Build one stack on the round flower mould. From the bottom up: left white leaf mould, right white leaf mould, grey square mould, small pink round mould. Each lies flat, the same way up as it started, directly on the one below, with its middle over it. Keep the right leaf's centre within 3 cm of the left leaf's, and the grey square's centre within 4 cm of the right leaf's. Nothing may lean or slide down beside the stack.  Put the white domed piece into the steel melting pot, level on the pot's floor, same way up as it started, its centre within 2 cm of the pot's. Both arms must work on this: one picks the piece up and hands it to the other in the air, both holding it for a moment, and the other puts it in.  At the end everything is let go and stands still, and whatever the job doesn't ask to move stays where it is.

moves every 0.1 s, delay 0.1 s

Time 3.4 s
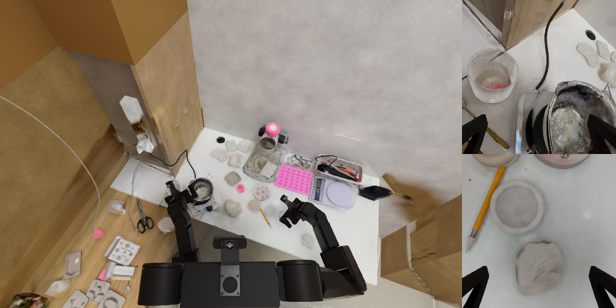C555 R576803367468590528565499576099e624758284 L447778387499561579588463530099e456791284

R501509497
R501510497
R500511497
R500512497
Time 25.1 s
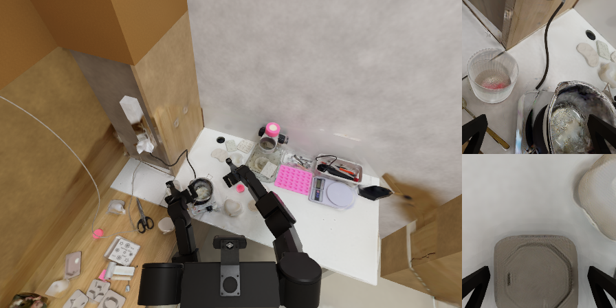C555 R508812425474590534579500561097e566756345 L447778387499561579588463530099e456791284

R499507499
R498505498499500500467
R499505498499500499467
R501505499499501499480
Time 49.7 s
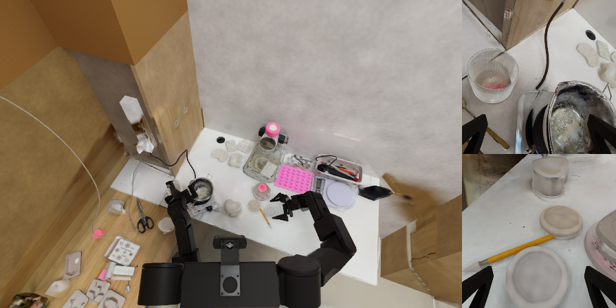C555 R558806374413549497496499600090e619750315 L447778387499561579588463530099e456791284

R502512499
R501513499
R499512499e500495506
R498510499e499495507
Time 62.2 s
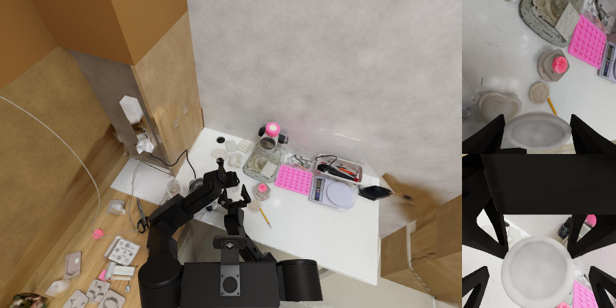C555 R510766386502499600586449498099e563790286 L508764390549582530586449499065e427750343

R517509473502498506500 L493489508501504502490
R524509468502497510500 L484487512502509505490e477467512
R528504467504496513500 L480488511503515508490e470459513
R530500467505496513500 L468495512506520513490
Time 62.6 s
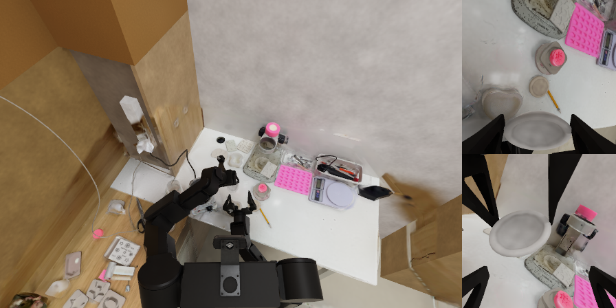C555 R517767378499493600591459499099e569790279 L506761391550583523586451488065e423745345

R531500468505497512500 L468503504503525514490
R523501476503498509500 L465509501503527516490
R516501482501499506500 L464507502503528516490e473454503
R509500490501500504500 L464504504504528516490e477451504
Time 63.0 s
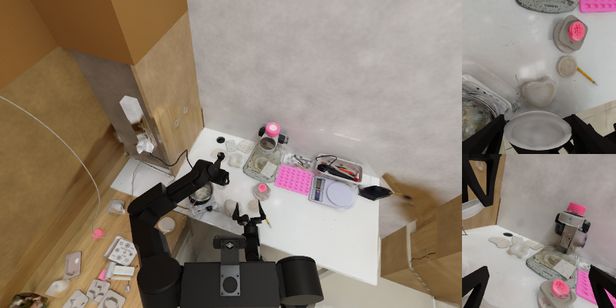C555 R526767367494486599597475502099e580787269 L493763390540592506578470446065e410729346

R505501494 L460503508506528518490
R503503497 L463506505503528516490
R503503498 L465509503503528516490
R503503498 L466509504503525515490e496467504
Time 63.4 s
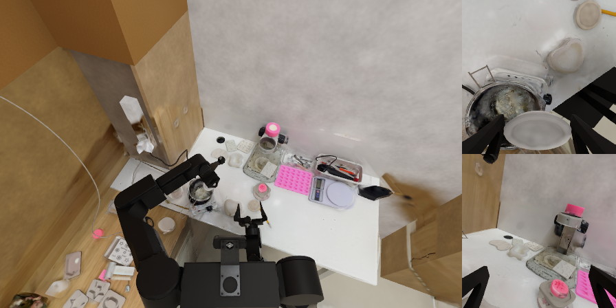C555 R527766366494485599597476502099e581787267 L479765390519598499549490414065e405715347

R503503498 L469508505503523514490e499465505
R502503498 L475512505503518512490
R501501498 L485520505502513508490
L492524501501509506490e509491506
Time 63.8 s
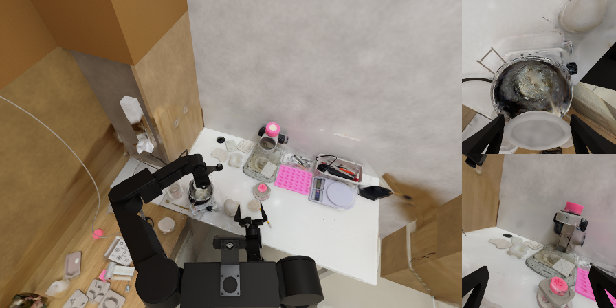C555 R527767366495486599597476501099e581787266 L470768392504600500523499403065e405707348

L497524500500505504490e511489508
L497512500501504505490
L502499505
L505497503
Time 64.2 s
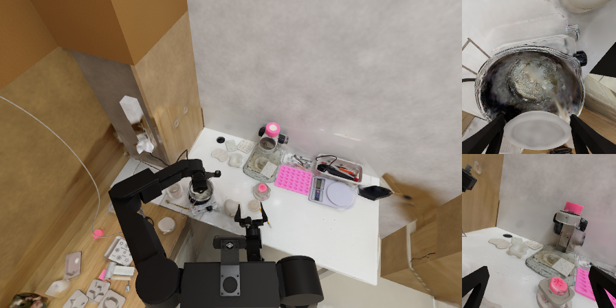C555 R527767366495486599597476501099e581787266 L467776391500600499520499402065e406706349

L505498502
L504498502
L505498502
L504498502
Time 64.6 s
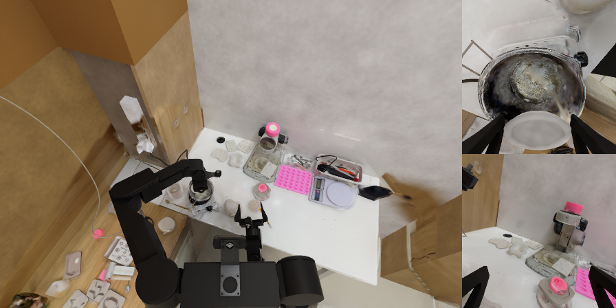C555 R527767366495486599597476501099e581787266 L468775391500600499519499402065e406705350

L502499501
hold
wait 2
L498507502
L496515504
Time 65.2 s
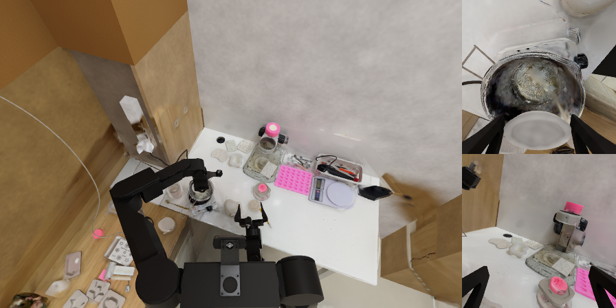C555 R527767366495486599597476501099e581787266 L469775392500600501518501402065e407705350

L495525503
L496531500e509505505
L498538494497499501490e510508505
L497536495497500502490
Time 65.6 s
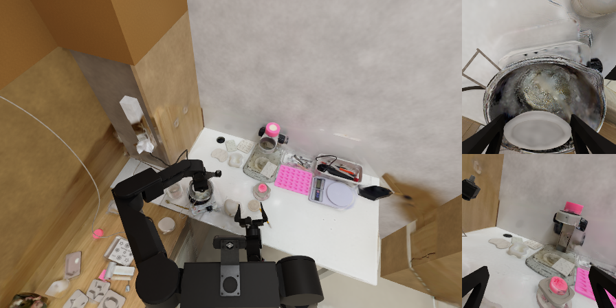C555 R527767366495486599597476501099e581787266 L468782394501600502518502402065e408707351

L500526497
L499522496
L499518496
L499516496
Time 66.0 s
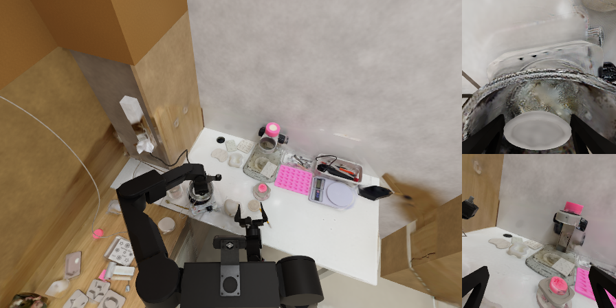C555 R527767366495486599597476501099e581787266 L467791395501600501519501402065e411710352

L500512495
L499509494
L499507495
L500507495
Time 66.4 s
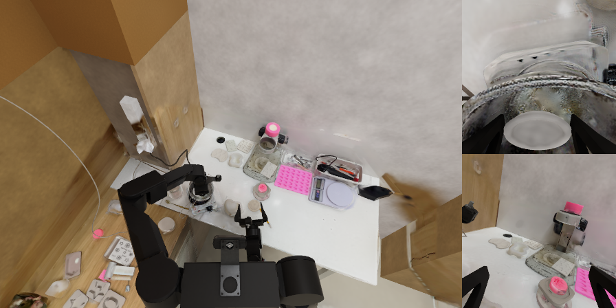C555 R527767366495486599597476501099e581787266 L467792394501600501519501402065e411711352

L500507495
L500507495
L500505496
L500503498
L499502498
